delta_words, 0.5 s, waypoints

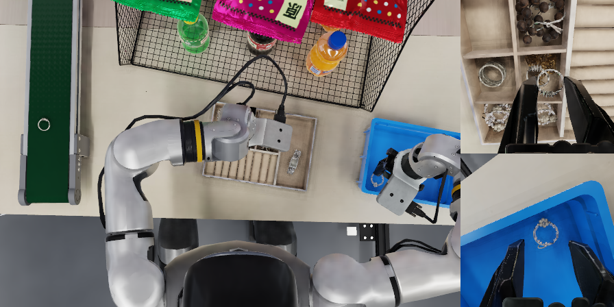R 311 822 27, -12 98 -18, -83 0 56, 37. L 34 830 103, 12 99 -5, -17 -3 -99, 21. Camera 866, 0 100 9, 100 0 0

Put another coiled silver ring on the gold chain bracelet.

R right 2 near 1 cw 1 open 1 L right 2 up 6 away 5 tipaway 1 tipright 1 close 11
